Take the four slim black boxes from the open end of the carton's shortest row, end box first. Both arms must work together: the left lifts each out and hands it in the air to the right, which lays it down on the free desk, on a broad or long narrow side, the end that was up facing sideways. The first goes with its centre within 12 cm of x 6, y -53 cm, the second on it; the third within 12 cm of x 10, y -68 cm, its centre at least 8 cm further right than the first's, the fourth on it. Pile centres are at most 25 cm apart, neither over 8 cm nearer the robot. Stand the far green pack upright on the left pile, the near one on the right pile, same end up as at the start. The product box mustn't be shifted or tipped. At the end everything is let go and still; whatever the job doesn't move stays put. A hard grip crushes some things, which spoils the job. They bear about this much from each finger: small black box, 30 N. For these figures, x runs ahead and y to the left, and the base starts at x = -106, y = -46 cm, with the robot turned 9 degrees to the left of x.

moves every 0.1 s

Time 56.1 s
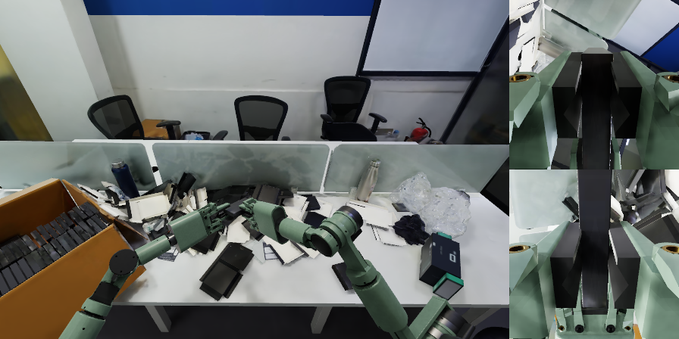C535 R490633381450548572526588460014e584641286 L477641390572508568474411538014e401647257 E500536

Re507498508
hold
R500499500500500500507
hold
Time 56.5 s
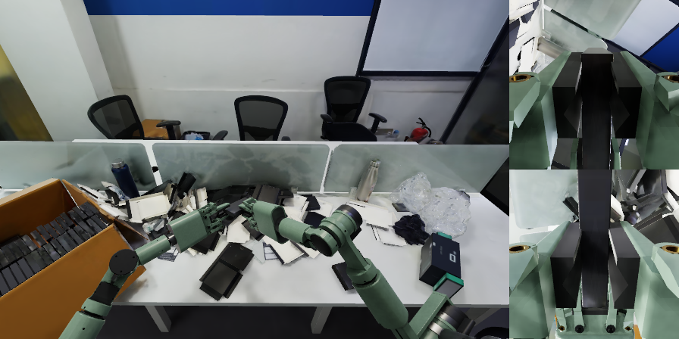C535 R490633381450547572526588460014e586640288 L477641390572508569474412539014e400647257 E500536

L499500500500500500522
L499500499500500500522
R509500506 L491499491500500500517e476500494
R517500512 L483498484e463499488
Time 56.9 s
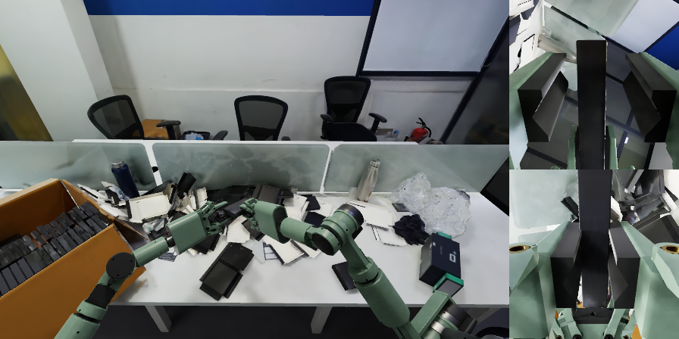C535 R492634382450548572526588460014e588640288 L475640387573508568474412539035e396647255 E500536

R525503509500501500500e524500506 L476499484500500502500
R530504504500502500500e526503499 L474498485499500503500
R539509496499504499500 L461494489495500508500
R546512490499505500500 L447490493492501513500e457494511
